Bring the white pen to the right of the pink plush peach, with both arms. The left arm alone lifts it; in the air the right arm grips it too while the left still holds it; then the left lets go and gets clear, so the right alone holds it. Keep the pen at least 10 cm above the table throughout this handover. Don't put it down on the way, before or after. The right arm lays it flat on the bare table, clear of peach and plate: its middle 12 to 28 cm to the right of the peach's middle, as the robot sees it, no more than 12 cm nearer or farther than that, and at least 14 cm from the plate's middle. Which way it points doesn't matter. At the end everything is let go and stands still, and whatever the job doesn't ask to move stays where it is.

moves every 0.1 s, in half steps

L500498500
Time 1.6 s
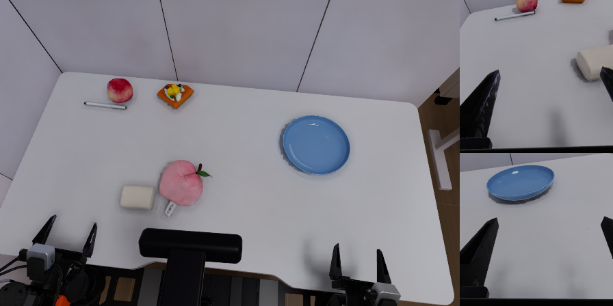C565 R573676274513505599598512486094 L410680290514513598598511484093

L498494500498498496500
L496486502493496492500
L494476504491494491500
L492470507487492489500
L491464511485490485500
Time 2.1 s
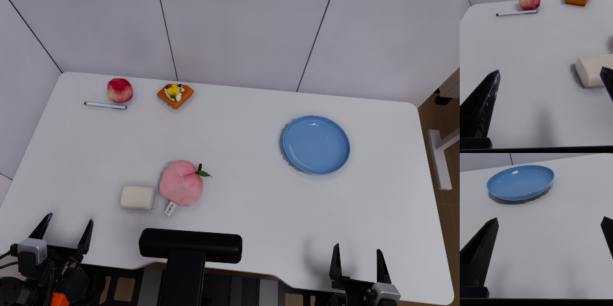C565 R573676274513505599598512486094 L409675291512519598599502488093

L491458517485490481500
L491454521483488481500
L492452527481486479500
L488446537478482477500
L487446547478480475500
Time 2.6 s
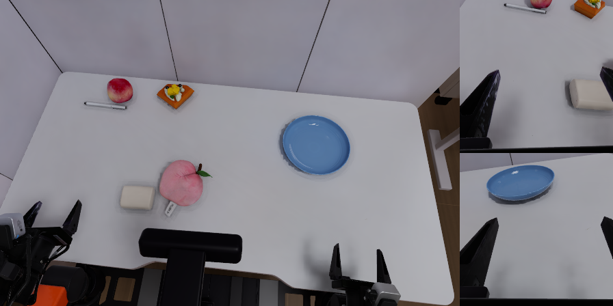C565 R573676274513505599598512486094 L407663298505532595598481501093

L488448557478478475500
L488452565476476476500
L493456573476478476500
L496464582476478476500
L490472593478470475500
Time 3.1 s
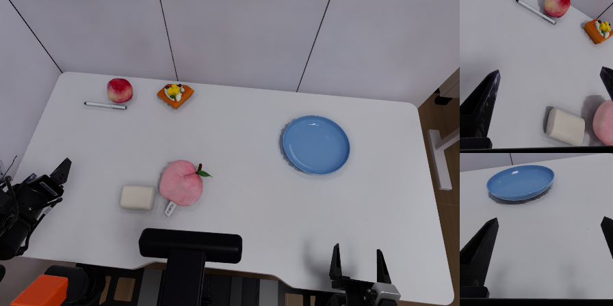C565 R573676274513505599598512486094 L404652315494549587588461528093

L491482601478468477500
L495492605479470479500
L493504609479470481500
L494516611481468481500
L494528613481466483500
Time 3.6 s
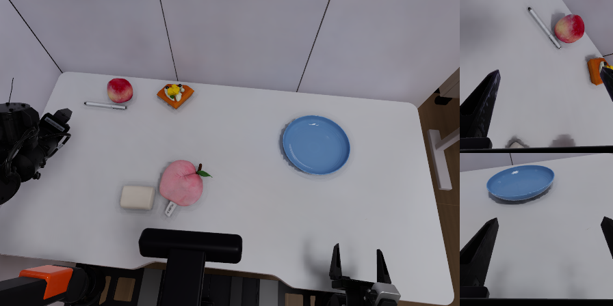C565 R573676274513505599598512486094 L402652341481564574566453558093

L495540609483468485500
L495550607485468485500
L495560601485468487500
L494568595485468491500
L494574587487470493500
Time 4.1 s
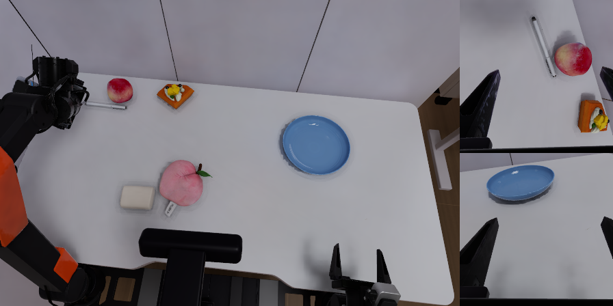C565 R573676274513505599598512486094 L400664365469574559540454579093

L495578579489472493500
L495580569492474495500
L494580559492474497500
L493576549492476497500
L495572542494480496500
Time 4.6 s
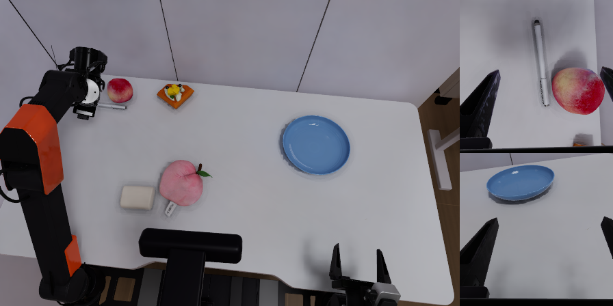C565 R573676274513505599598512486094 L399683380460579547518457588093

L494564534496484498500
L494556526496486498500
L493544519496488498500
L495532512496490500500
L494520506498494500500
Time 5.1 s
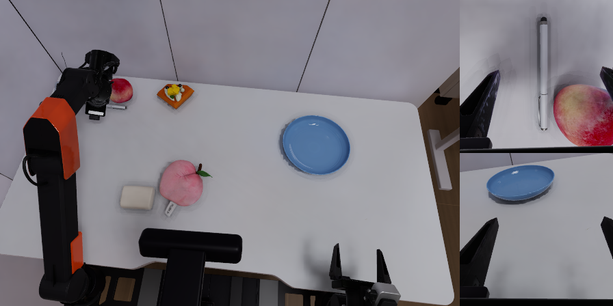C565 R573676274513505599598512486094 L398694385456580540509459591093

L496508502
hold
hold
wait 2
L490504503499504490482
L482510505499508482482
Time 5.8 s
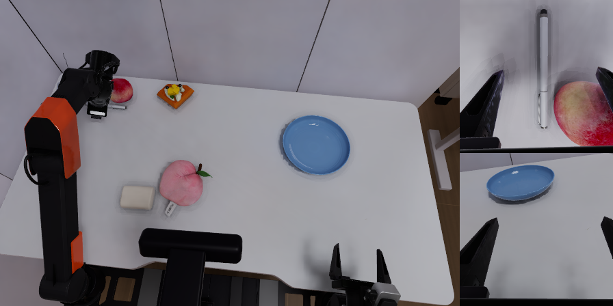C565 R573676274513505599598512486094 L399695386462583541509459591081

L470510506499508482471
L470508504499508482480
L476510504499510478472
L476510504496510476481
L476512506496510476478
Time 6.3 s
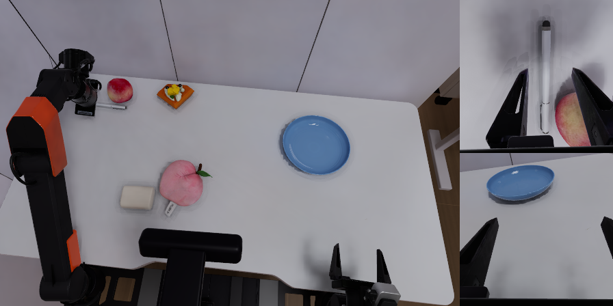C565 R573676274513505599598512486094 L394698387483589542510459591037

L481514509498512476486
L484520507497512478487
L486520505497510480493
L490516505497508484500
L492514505497504492500
